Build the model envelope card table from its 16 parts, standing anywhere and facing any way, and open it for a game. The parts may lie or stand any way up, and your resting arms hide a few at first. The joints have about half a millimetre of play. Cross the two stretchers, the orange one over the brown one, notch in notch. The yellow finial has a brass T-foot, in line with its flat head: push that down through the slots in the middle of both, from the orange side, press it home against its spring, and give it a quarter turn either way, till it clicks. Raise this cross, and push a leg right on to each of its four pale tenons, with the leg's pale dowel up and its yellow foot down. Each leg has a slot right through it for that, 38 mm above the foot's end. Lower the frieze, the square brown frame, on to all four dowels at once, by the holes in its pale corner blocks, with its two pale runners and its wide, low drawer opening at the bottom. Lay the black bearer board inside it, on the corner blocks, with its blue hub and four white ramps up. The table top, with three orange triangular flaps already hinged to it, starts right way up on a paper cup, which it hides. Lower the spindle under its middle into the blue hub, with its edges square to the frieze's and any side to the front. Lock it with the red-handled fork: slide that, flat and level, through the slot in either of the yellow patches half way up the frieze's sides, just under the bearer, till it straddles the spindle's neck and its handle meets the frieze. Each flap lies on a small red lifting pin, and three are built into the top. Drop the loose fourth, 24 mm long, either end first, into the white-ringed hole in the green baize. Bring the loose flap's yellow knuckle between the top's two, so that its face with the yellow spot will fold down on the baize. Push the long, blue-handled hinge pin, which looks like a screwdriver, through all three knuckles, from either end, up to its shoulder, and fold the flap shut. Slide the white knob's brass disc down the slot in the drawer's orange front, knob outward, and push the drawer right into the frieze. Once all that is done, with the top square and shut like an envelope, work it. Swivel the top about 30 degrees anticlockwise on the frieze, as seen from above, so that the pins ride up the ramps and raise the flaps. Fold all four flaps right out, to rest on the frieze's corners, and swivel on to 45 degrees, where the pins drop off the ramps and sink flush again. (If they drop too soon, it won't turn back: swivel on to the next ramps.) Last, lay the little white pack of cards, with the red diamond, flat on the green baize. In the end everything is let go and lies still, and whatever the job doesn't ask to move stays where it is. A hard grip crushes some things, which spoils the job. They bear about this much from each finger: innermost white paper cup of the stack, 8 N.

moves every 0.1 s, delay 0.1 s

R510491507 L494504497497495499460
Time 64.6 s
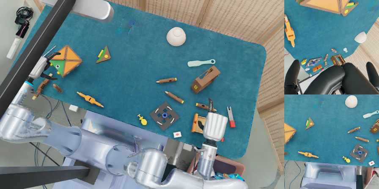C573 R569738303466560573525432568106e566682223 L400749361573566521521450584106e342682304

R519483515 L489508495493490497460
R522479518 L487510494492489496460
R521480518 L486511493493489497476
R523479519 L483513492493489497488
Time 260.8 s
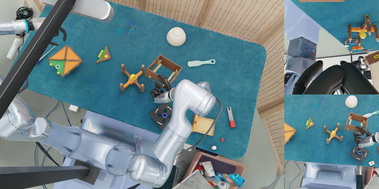C573 R516753345482524595484595473051e539649291 L405738387551565444574500567029e366664333

R471506499509485496490
R470506500509484496490
R469508500509485497490
R468508501510484498490
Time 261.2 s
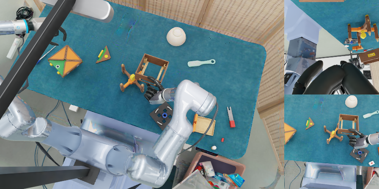C573 R505756344462514591495598483051e540652292 L405738387551565444574500567029e366664333

R467509502509485499490
R469509503509486499490
R478506503506491499490
R483507504504494500490
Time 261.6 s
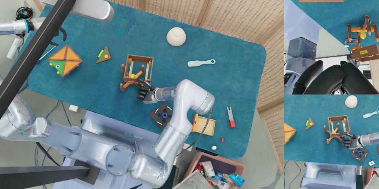C573 R494760345446505584499600493051e541658294 L405738387551565444574500567029e366664333

R484508504504494500490
R485508503504494500490
R488506503503495500490
R492503503502497500490
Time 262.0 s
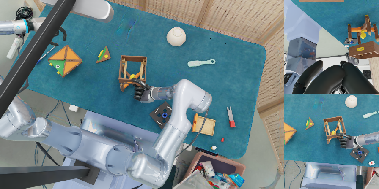C573 R489763346439502579500600498051e540662296 L405738387551565444574500567029e366664333

R496504501
R498505501
R499507501
R498506501
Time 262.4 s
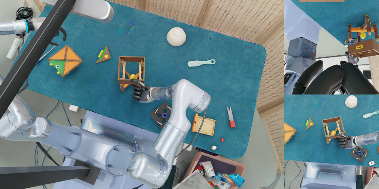C573 R489765346438501579501600499051e540664297 L405738387551565444574500567029e366664333

R498506501
R498503501
hold
hold
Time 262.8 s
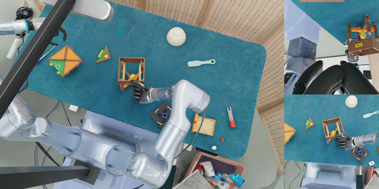C573 R488767346438501579501600499051e541666297 L405738387551565444574500567029e366664333

R499499501
R499499501
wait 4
R500503500
R501506500501501500490
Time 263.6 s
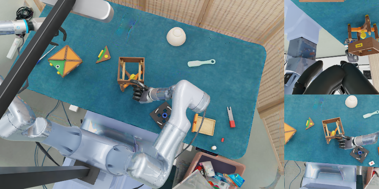C573 R488767346438501579500600499051e541667297 L405738387551565444574500567029e366664333

R501507500
R501507499
R500504499
hold
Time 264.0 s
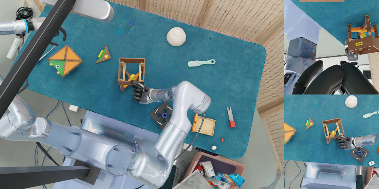C573 R489770346439500579500600500051e542669297 L405738387551565444574500567029e366664333

hold
hold
R500501500501500500490
R499501499
R499503499
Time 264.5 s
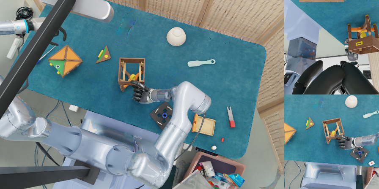C573 R489770346439500579501600501051e543670297 L405738387551565444574500567029e366664333

R499505499
R500507500
R500507500
R500507500
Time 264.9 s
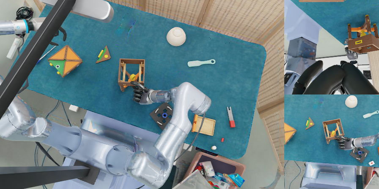C573 R488772346439500579500600501051e543672297 L405738387551565444574500567029e366664333

R500504500
hold
hold
hold
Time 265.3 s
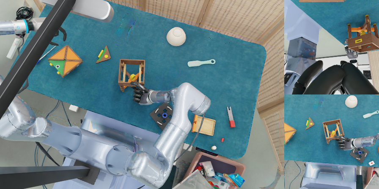C573 R488773346439500579500600501051e543673297 L405738387551565444574500567029e366664333

R500502500
R500504500
R500505500
R500504500
R500502500
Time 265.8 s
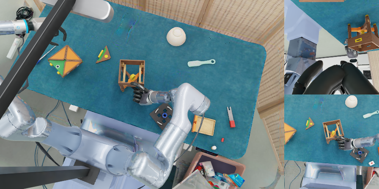C573 R488775346439499579500600501051e543674297 L405738387551565444574500567029e366664333

hold
hold
hold
R500500500501500499522
R500500500500500499522
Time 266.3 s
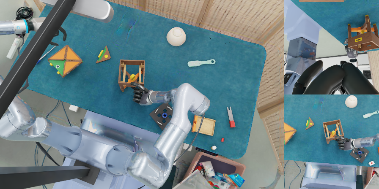C573 R488775346439499579501600502051e543675297 L405738387551565444574500567029e366664333

R501501500500500500519
R501500500500500500506
hold
hold
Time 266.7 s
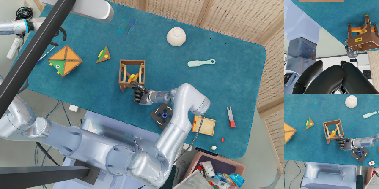C573 R488775346439500579501600501063e543675297 L405738387551565444574500567029e366664333

hold
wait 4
R508500491
R515500481
R520502476498504504500
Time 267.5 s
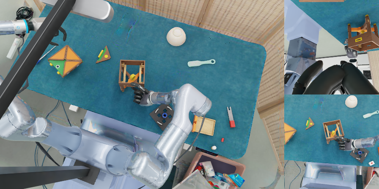C573 R491775342439499579501600501063e547675294 L405738387551565444574500567029e366664333

R520501477497508508500
R517501480495512511500
R515501485494514513500
R512500488495514514500
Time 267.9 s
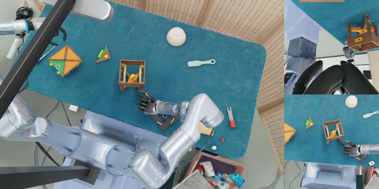C573 R498775334451497587487599496063e555679285 L405738387551565444574500567029e366664333

R513501489495514514500
R511501489495514514500
R511502490494514514500
R511502490494514514500
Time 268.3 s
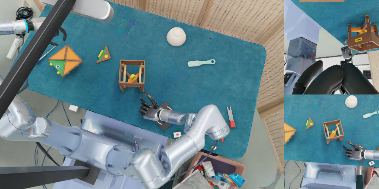C573 R503776331470496595467594493063e561685277 L405738387551565444574500567030e366664333

R511502490495514514500
R511502490494514514500
R510502491494514514500
R509502492495514514500
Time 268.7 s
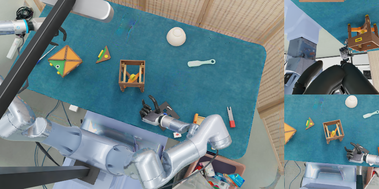C573 R507776327490500600448586495063e564690270 L405738387551565444574500567030e366664333

R509503491495514514500
R509502492495514514500
R510502492494513514500
R509502492494513514500
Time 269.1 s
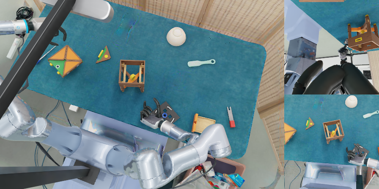C573 R511776325509508599432573500063e565696263 L405738387551565444574500567030e366664333

R509502492495514513500
R508503492495514513500
R508502493495514514500
R508501494495514514500
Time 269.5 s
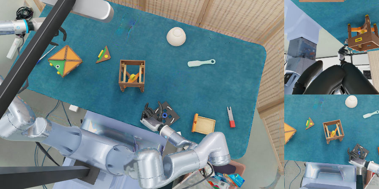C573 R515777322526519595421560510063e565700257 L405738387551565444574500567030e366664333

R508501495495514514500
R507501495495514514500
R507502495495514514500
R507502494495514514500
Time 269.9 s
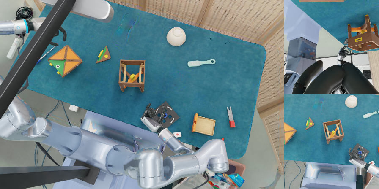C573 R519778320539532586414545522063e565704252 L405738387551565444574500567030e366664333

R507502495495514514500
R507503495495514514500
R507503495495514514500
R507503495495514514500
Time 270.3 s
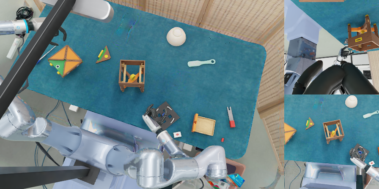C573 R522780318547547574412531536063e564706247 L405738387551565444574500567030e366664333

R507503496495514514500
R507504496495514514500
R507504496495514513500e496506483
R507505496495514513500e496506484
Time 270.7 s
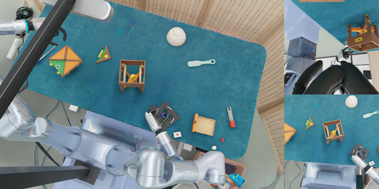C573 R526781316550562561416518551063e563708242 L405738387551565444574500567030e366664333

R507506496495515514500
R506507496495515514500
R506508497495514514500
R506510497495514514500
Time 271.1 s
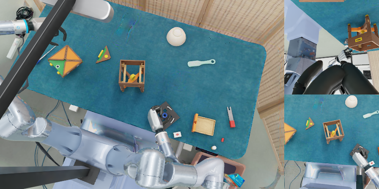C573 R529784315547576545426507567063e562710237 L405738387551565444574500567030e366664333

R505511497495513513500
R502507498497508508500
R501506499499505504500
R500507499499504503500
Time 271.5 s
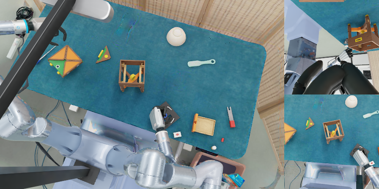C573 R531788314543583536434501575063e560712236 L405738387551565444574500567030e366664333

R501508499499503503500
R501508500499503503500
R501508500499503502500
R501507500499503503500
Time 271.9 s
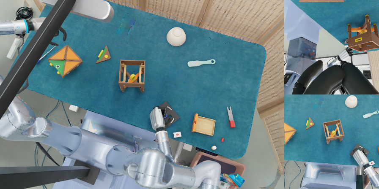C573 R531791314541585533437500578063e559714235 L405738387551565444574500567030e366664333

R501506499499502502500
R501503500
hold
hold
